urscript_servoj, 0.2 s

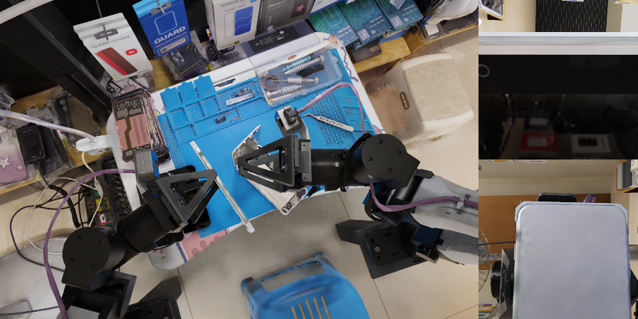R joints 41 74 22 51 -31 90, 217 -9 244, 31 95 -2, -2 -1 -100, 89. L joints -31 65 17 46 41 -90, 213 52 236, 30 -95 -4, 4 -2 100, 78. Camera 156 23 745, 15 -5 -99, -30 -95 0
servoj([0.7104, 1.2829, 0.3765, 0.8865, -0.5478, 1.5756]) # right
rq_move(1) # right
servoj([-0.5430, 1.1361, 0.2891, 0.7997, 0.7209, -1.5728]) # left
rq_move(34) # left

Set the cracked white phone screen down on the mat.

servoj([0.7123, 1.2825, 0.3770, 0.8825, -0.5484, 1.5736]) # right
rq_move(0) # right
servoj([-0.5424, 1.1373, 0.2857, 0.8385, 0.7216, -1.5767]) # left
rq_move(77) # left
